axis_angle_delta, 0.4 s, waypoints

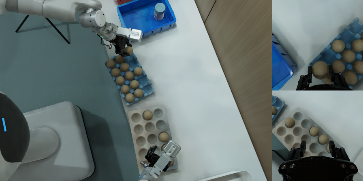R 559 -215 198, 44 37 -82, 63 -77 -1, 49. L 563 255 112, 44 -24 -87, -49 -87 0, 39. Camera 470 -191 1230, 7 22 -97, 96 -29 0

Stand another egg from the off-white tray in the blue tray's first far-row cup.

right position: 0.0 0.0 0.0; gripper: 5.0
left position: 0.2 0.4 -0.2; rotation: -0.10 -0.52 0.85 0.4; gripper: 3.3
